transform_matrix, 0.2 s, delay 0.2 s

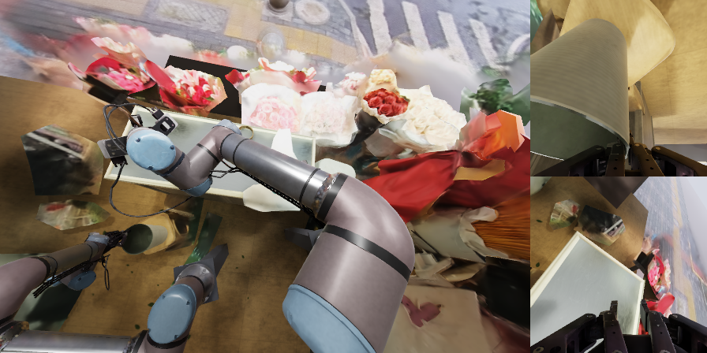R 549 341 258, 58 45 -68, 77 -3 63, 32. L 302 771 -325, 50 -54 -67, 66 74 -10, 6. Camera 205 46 773, 24 -16 -96, -22 -97 11
right matrix: -0.266 0.774 0.575 0.549 0.891 -0.030 0.452 0.341 0.367 0.633 -0.682 0.258; gripper: 0.032
left matrix: -0.556 0.664 0.500 0.302 0.395 0.740 -0.544 0.771 -0.732 -0.105 -0.673 -0.325; gripper: 0.006

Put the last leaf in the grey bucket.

right matrix: -0.266 0.774 0.575 0.549 0.892 -0.030 0.452 0.341 0.367 0.633 -0.682 0.259
left matrix: -0.559 0.664 0.496 0.302 0.396 0.740 -0.544 0.770 -0.728 -0.108 -0.677 -0.332; gripper: 0.000
